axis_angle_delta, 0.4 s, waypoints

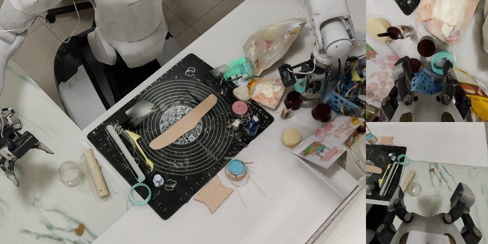R 355 -451 204, 75 30 -59, 38 -92 1, 120. L 422 426 81, 1 -19 -98, -95 31 -7, 78. Camera 952 -301 1424, -40 21 -89, 46 89 0

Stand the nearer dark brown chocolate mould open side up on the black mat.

left position: -0.2 -1.3 -5.3; rotation: 0.15 -0.18 0.97 1.2; gripper: 7.7
